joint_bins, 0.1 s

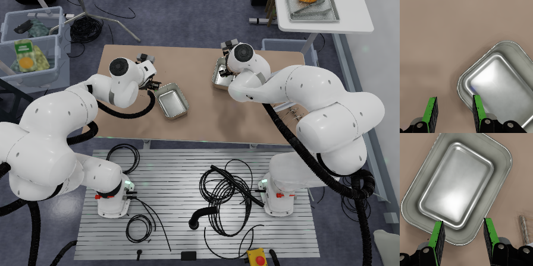R joints -4 -4 31 -137 -23 155 28, 527 -178 124, 43 -1 -90, 29 -95 15, 50. L joints -14 -20 -9 -156 -2 159 -8, 445 228 110, 34 -12 -93, -21 -98 5, 46. Camera -206 -5 1080, 39 -1 -92, -1 -100 1

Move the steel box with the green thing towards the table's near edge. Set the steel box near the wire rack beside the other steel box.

131 143 131 147 119 108 149 114 128 126 127 129 123 120 118 114
